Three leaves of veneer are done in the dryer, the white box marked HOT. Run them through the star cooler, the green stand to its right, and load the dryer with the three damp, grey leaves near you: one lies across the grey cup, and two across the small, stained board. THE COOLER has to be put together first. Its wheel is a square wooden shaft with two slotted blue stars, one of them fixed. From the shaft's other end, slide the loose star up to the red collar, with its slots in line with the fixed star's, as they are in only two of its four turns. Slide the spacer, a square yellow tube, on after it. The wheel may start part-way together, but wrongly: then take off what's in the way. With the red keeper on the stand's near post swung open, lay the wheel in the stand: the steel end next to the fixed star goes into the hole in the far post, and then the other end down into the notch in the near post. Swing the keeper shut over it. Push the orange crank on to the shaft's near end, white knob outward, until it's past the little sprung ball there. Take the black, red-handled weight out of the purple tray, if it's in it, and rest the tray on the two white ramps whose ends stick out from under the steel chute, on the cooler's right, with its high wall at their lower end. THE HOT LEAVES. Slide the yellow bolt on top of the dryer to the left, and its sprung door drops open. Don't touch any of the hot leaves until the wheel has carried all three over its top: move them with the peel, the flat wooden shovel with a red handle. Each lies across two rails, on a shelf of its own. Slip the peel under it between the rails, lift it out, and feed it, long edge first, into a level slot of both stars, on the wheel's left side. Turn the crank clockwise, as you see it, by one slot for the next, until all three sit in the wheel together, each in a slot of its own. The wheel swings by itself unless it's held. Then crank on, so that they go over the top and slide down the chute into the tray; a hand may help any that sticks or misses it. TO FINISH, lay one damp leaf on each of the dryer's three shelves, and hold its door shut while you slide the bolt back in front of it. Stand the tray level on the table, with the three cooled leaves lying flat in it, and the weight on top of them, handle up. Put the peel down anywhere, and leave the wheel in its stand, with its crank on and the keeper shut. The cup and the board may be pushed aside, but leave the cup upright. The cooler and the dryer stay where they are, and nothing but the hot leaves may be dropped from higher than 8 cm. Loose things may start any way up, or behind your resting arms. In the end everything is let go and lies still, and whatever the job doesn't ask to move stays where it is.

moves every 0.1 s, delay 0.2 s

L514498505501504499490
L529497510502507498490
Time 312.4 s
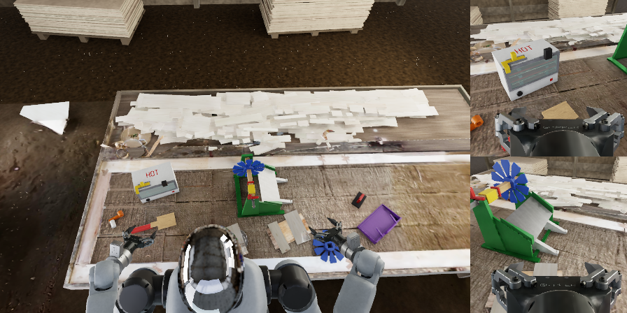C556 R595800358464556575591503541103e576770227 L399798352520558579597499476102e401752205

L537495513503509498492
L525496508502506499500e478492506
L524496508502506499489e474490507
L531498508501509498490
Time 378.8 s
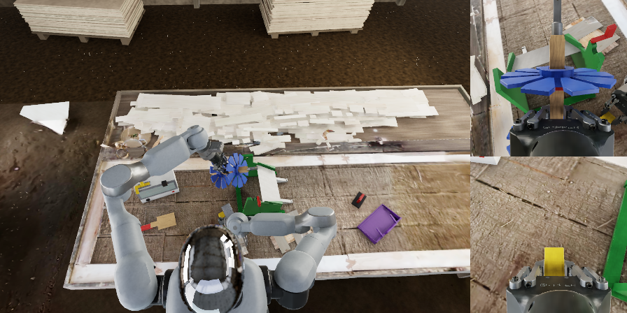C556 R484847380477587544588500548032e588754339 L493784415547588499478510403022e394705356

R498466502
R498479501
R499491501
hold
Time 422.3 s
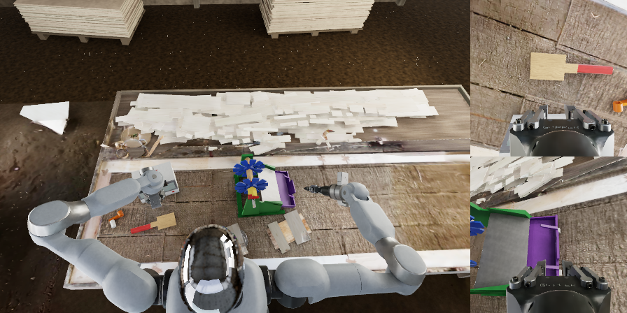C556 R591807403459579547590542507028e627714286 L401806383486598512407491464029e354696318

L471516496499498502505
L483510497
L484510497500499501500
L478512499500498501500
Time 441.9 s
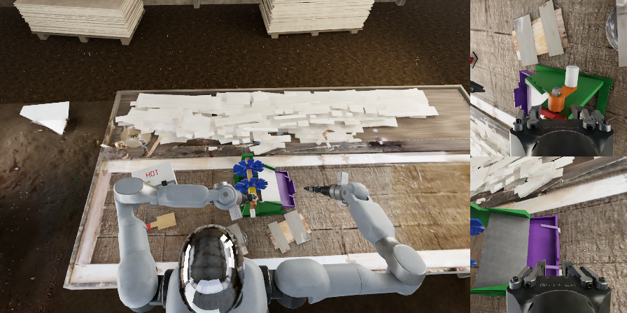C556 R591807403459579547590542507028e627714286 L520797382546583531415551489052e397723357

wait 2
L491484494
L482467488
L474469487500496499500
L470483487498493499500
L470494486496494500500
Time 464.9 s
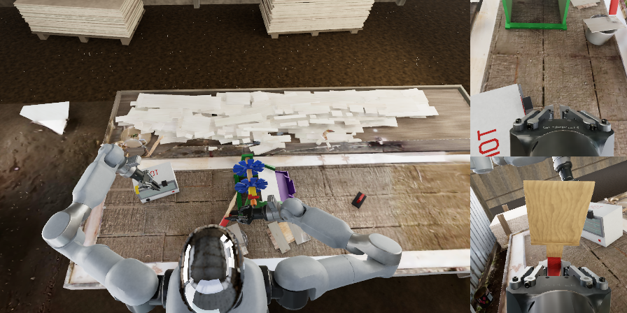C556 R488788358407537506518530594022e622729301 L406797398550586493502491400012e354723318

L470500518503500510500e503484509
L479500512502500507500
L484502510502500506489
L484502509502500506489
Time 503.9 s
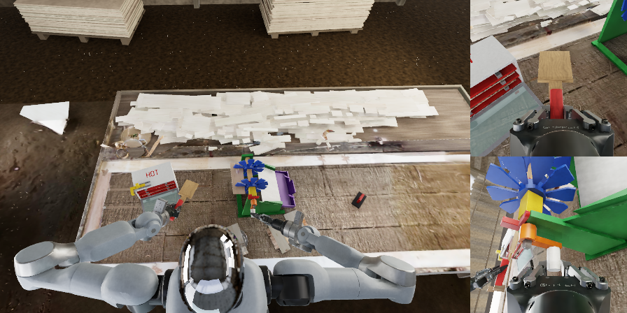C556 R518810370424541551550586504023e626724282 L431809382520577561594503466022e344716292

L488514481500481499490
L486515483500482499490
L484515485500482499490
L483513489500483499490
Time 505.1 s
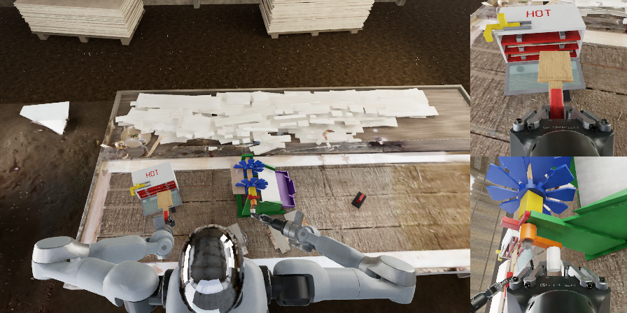C556 R518810370424541551550586504023e626724282 L414820373483575564597500525022e347724300

L494504498500496500490
L495503499500496499490
L495503499500496500490
L497501499
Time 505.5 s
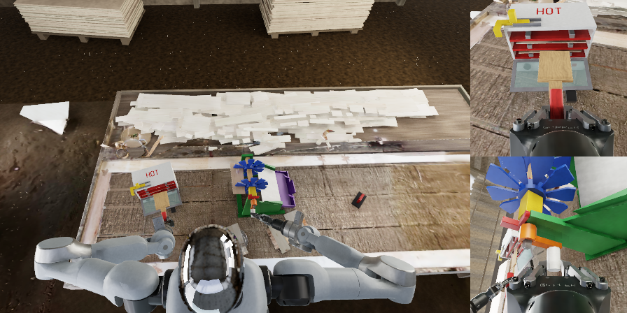C556 R518810370424541551550586504023e626724282 L412821373479575563595500532022e347726300

hold
hold
hold
L498501506
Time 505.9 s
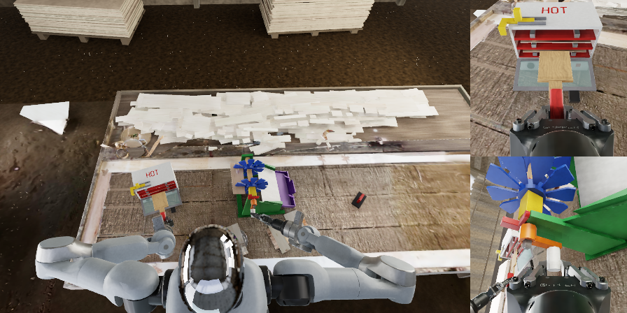C556 R518810370424541551550586504023e626724282 L411822373477575563594500534022e347726301

L495502511500501499490
L493501517
L491499518
L492500520
L492501520
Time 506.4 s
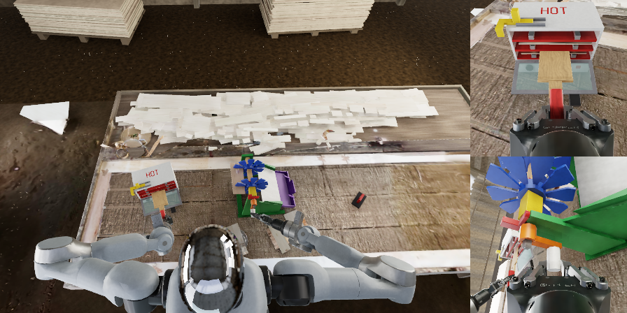C556 R518810370424541551550586504023e626724282 L410822377479575562594499533022e347726300

L491500524
L491499527
L490498530
L489499529
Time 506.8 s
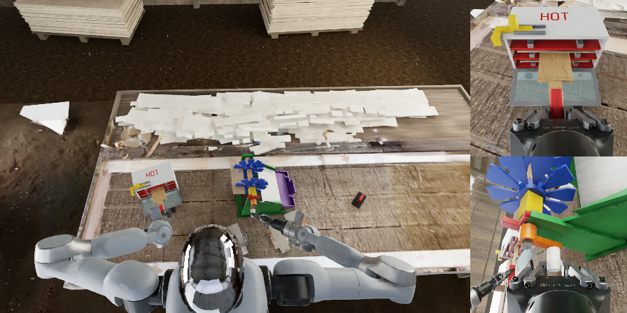C556 R518810370424541551550586504023e626724282 L407823385479575562594499533022e347725302

L492495519
L496491508e499502496
L502493497e499503494
L504498489
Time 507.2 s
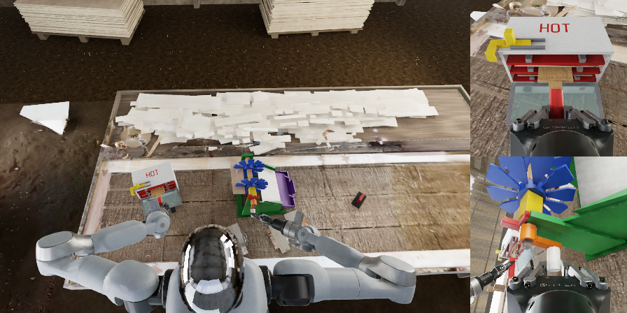C556 R518810370424541551550586504023e626724282 L404822393478575563594499534022e348725303

L507501481
L508501478
L510502473
L510501473
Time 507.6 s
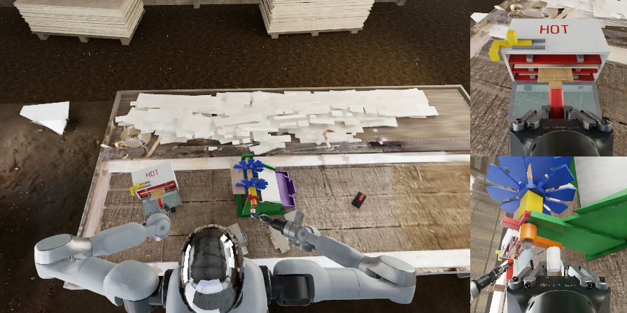C556 R518810370424541551550586504023e626724282 L405820389478574563594499534022e347726301

L510501474
L509501478
L507501482
L503501489
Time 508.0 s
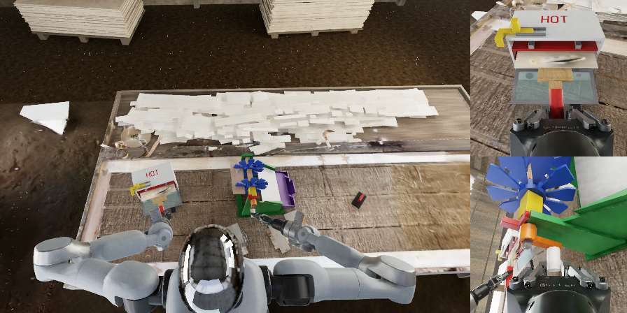C556 R518810370424541551550586504023e626724282 L409820380478574563594499534022e347726299

L502501490
L502501491
L503502490
L503501492
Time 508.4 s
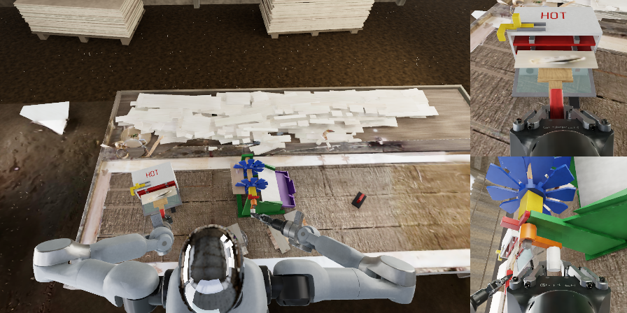C556 R518810370424541551550586504023e626724282 L410820376478574563594499534022e347726299

L503501492
L503501492
L503501492
L502501493
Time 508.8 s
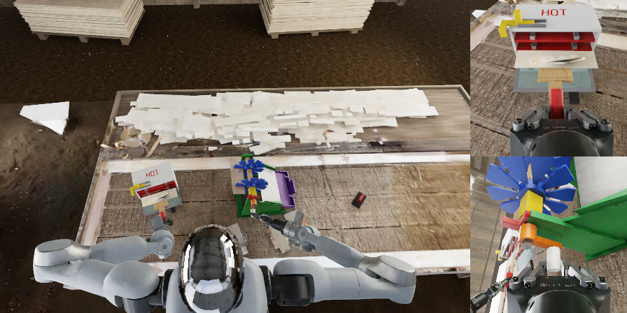C556 R518810370424541551550586504023e626724282 L411820373478575563594499534022e347727298

L502501496
hold
hold
hold
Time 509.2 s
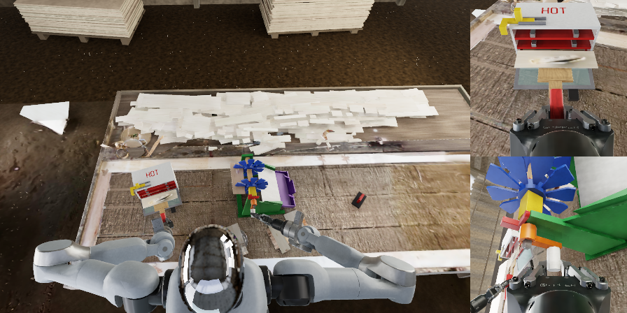C556 R518810370424541551550586504023e626724282 L411821371478575563594499534022e347726298

R493498500 L508498500500508500490
R486496499 L516496501500516500490
R482492498 L518495501499519500490
R481489499 L518494502500519500490
R487492499 L517493503501518500490
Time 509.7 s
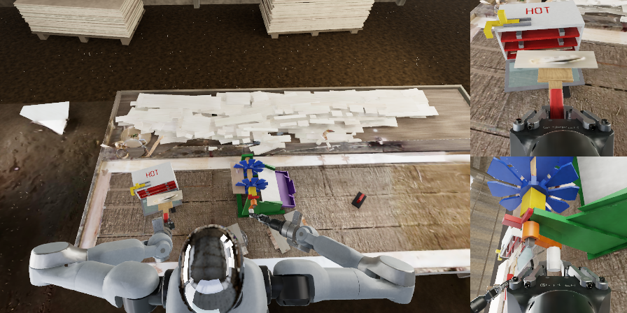C556 R516809370425542551551586504023e626725282 L416820371488575565598499519022e345724295

R493495500 L517494501500518501490
L517494503500519501490
L517494503500519500490
L515493506500518500490
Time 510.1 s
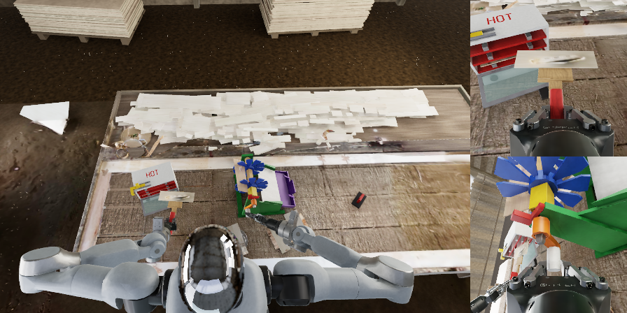C556 R512807370424542550550586504023e625726282 L424818371506575566600499491022e344719289

L515492509501518500490
L515490513501518500490
L513491513500518501490
L513489517501518501490
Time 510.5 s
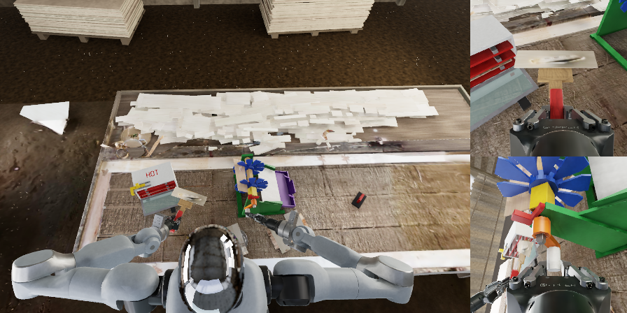C556 R512807370424542550550586504023e625727282 L433815372525575561593499464022e343716286

L514489519501518500490
L515488522501518500490
L513488524501518501490
L513487526501518500490e504511518
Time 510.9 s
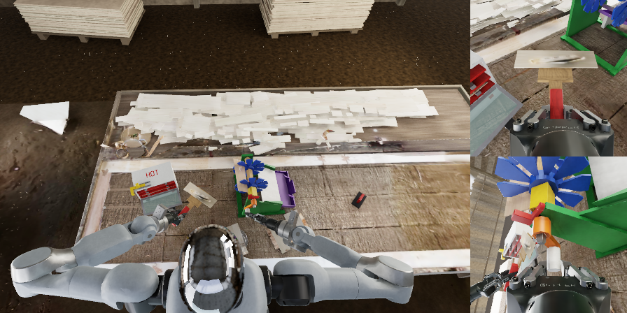C556 R512807370424542550550586504023e625727282 L440812376541575552580499440022e343716288

L513486528501518500490e505512522
L512486530500517500490
L512485533500517500490
L512483536501517501490
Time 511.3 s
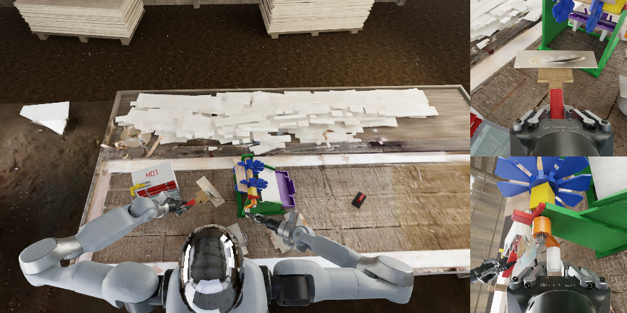C556 R512807370424541550550586504023e625727282 L447807384554575539560499420022e345719296

L511484536501517501490
L506489524501510500490
L503491523500508500490
L507492519499511500490
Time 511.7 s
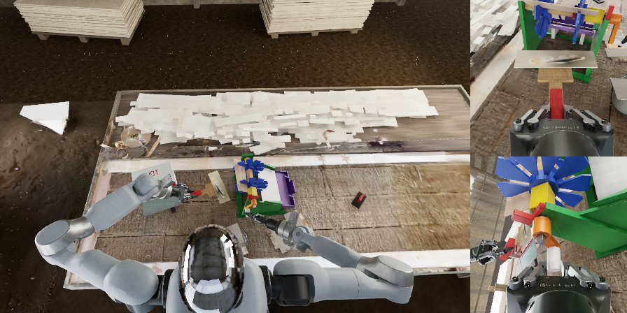C556 R512807370424541550550586504023e625727282 L453801395561575525538500407022e350722311

L509487524501510500490
L501494515501505500490
L501496511500504500490
L502496510499505500490
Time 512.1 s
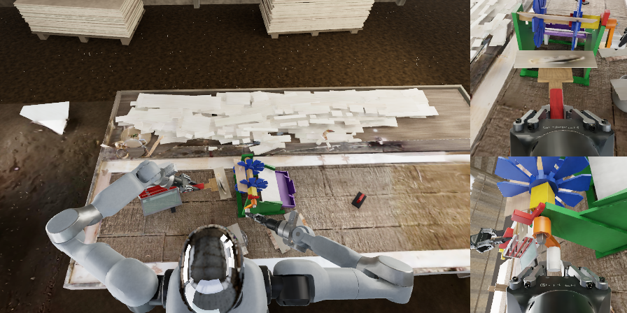C556 R512807370424541550550586504023e625727282 L456798402564575516524500403022e355721321

L505493513500505500490
L502494511501504500490e508492513
L501496508500504500490e506492510
L500496507500503500490
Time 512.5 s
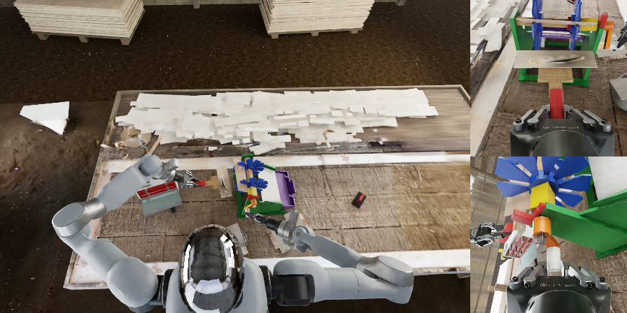C556 R512807370424541550550586504023e625727282 L457797405565575511518499402022e358721325

L501497507500502500490
L501496506500503500490
L502496506500503500490
L501497506
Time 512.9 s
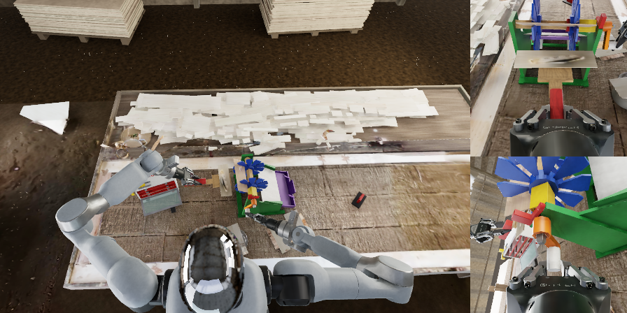C556 R512807370424541550550586504023e625727282 L458796407566575508513499401022e361719329

L500498503
L499498501
L499498500
hold
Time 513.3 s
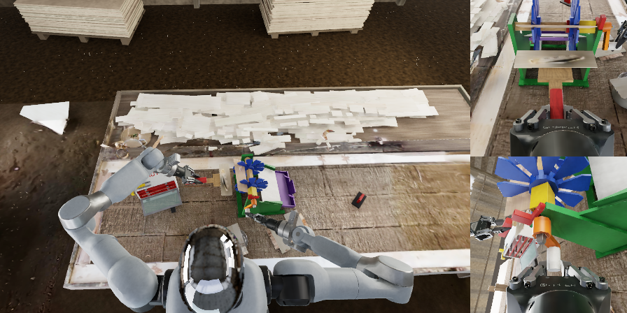C556 R512807370424541550550586504023e625727282 L459795408566575507511500401022e362719331

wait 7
L506502501500501499490
L512503502500502498490
L517504502
L518503501
L519501502
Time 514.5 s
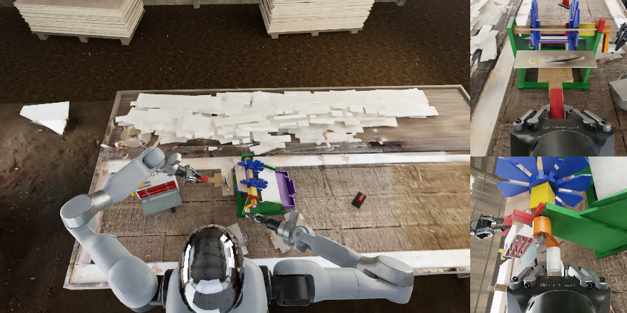C556 R512807370424541550550586504023e625727282 L461795409567574506509500400022e363719333

L519500502
L519500501
L518500501
L512500501
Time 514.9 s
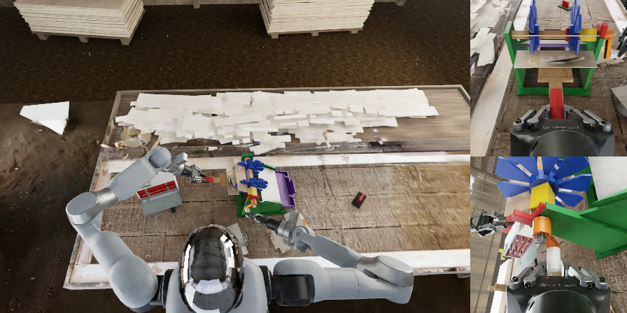C556 R512807370424541550550586504023e625727282 L468795409567574506509499400022e366720336

L511501501
L510501501
L511501501
L509500501
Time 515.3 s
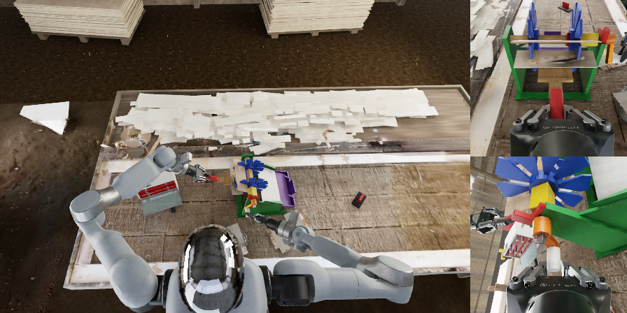C556 R512807370424541550550586504023e625727282 L473795410567574506509499400022e368721338

L505503500
L502506501
L501508500
L500508501
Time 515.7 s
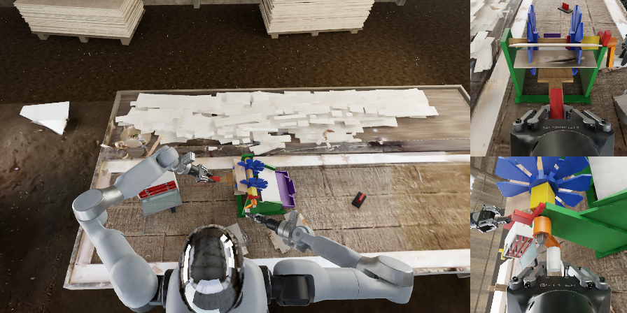C556 R512807370424541550550586504023e625727282 L475795410567574505509499400022e370721339

L500506500
L500504500
L501502500
L501502500
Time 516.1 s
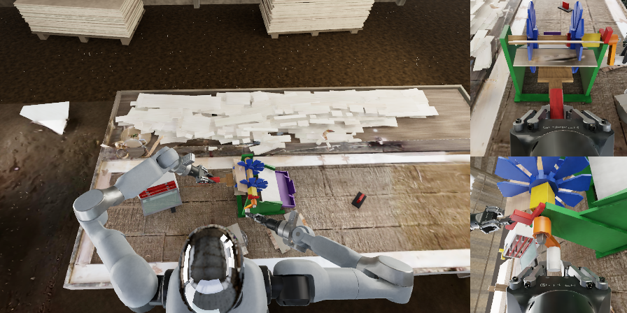C556 R512807370424541550550586504023e625727282 L475797410567574505509499400022e370722339

L501502500
hold
hold
hold
hold
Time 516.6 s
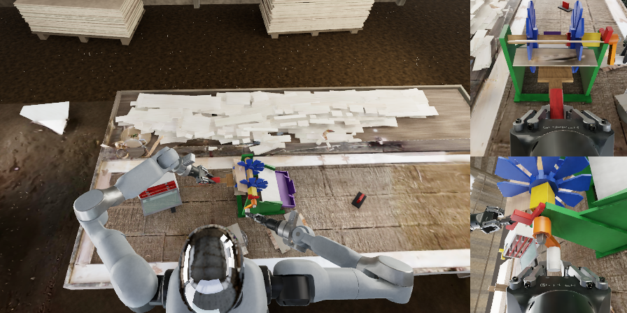C556 R512807370424541550550586504023e625727282 L475797410567574505509499400022e369722339

L485501499
L470501498
L465502498
L467501497
L466500496
L466501498e487503483
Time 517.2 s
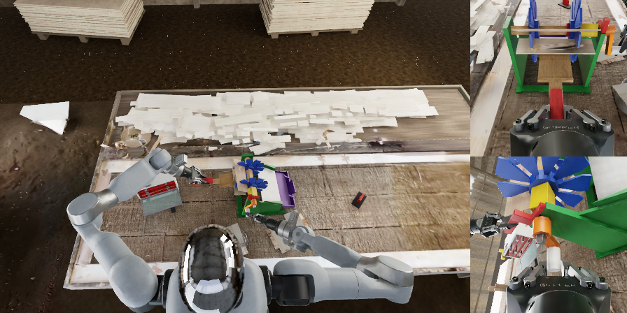C556 R512807370424541550550586504023e625727282 L466798409567574505509499400022e365722334

L469504493501496500490e483506477
L471508487500492499490
L474510483499492500490
L481511480500490500490
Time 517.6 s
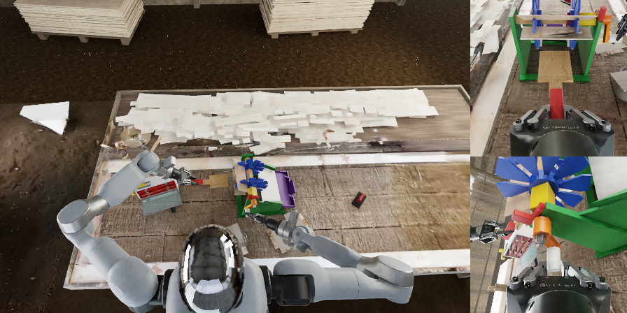C556 R512807370424541550550586504023e625727282 L452800407567574509513500401022e359722326

L483514476500487500490
L485517472499489500490
L487515473499489499490
L484516474499487499490
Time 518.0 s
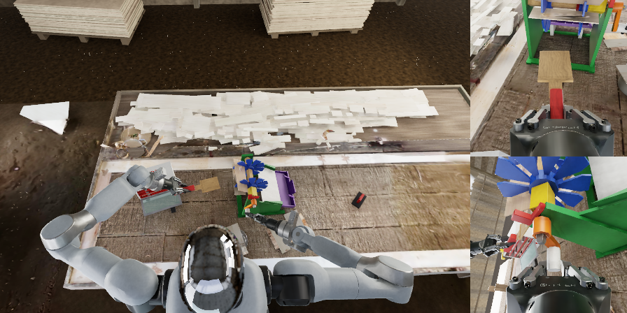C556 R512807370424541550550586504023e625727282 L443805400564574520529500404022e351722313

L483516474499488500490
L485516473499487500490
L484516473499485500490
L487515474499489500490
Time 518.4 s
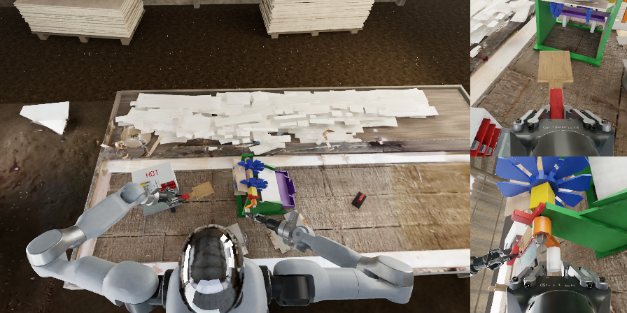C556 R512807370424541550550586504023e625727282 L436812392560574532547500411022e346720300

L488514476499487500490
L483515477500483500490
L483517473499481500490
L486515475499481499490
